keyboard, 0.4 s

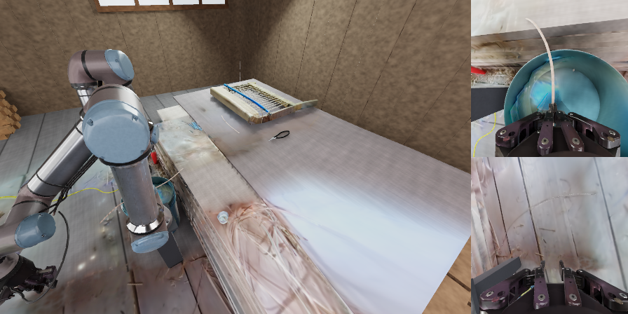R -623 726 192, 3 100 2, -95 3 -32, 32. L -524 885 721, -2 98 22, 57 19 -80, 3. Camera 919, 0 65 76, 100 0 0

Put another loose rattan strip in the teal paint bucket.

R> x1 L> a1 f24 w2 i1 q1 x3
